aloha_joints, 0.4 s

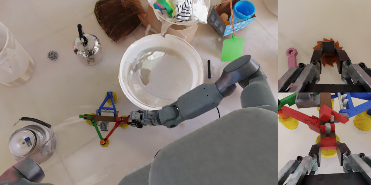R joints -17 54 -84 95 55 -3 22, 316 44 103, 37 60 -71, 86 -51 1, 28. L joints 14 -51 152 -56 144 -37 32, 282 708 30, 53 50 -68, 69 -73 0, 22. Camera 110 68 1198, 28 -14 -95, -44 -90 0
[0.239, -0.899, 2.657, -0.970, 2.509, -0.644, 0.566, 0.22, -0.297, 0.945, -1.473, 1.656, 0.955, -0.060, 0.381, 0.28]

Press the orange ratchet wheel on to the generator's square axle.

[0.221, -0.884, 2.648, -0.987, 2.530, -0.653, 0.561, 0.00, -0.297, 0.945, -1.473, 1.656, 0.955, -0.060, 0.381, 0.00]
